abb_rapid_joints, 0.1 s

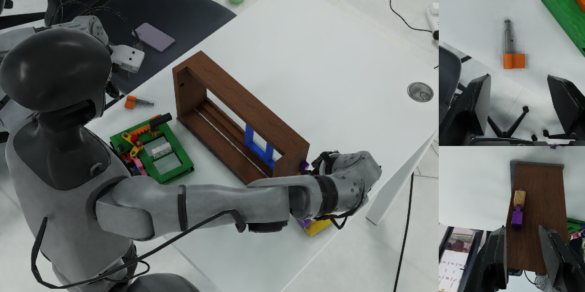R joints -89 -64 126 56 -98 34 -74, 343 -232 151, 18 56 -81, -98 10 -16, 32. L joints -39 81 -37 -3 -22 43 -58, 261 251 66, 13 -26 -96, -87 -50 2, 57. Camera -168 -475 1054, 40 38 -84, 69 -72 0
T_ROB_R: MoveAbsJ [-89.5,-63.7,126.4,56.1,-98.0,34.4,-73.8], vmax, fine, tool0;
T_ROB_R: g_MoveTo 31.9;
T_ROB_L: MoveAbsJ [-38.6,80.5,-37.2,-3.4,-21.6,42.6,-58.5], vmax, fine, tool0;
T_ROB_L: g_MoveTo 57.2;

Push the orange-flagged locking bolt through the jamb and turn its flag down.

T_ROB_R: g_MoveTo 32.5;
T_ROB_L: MoveAbsJ [-43.5,77.2,-41.9,-3.9,-16.3,49.1,-59.3], vmax, fine, tool0;
T_ROB_L: g_MoveTo 58.3;
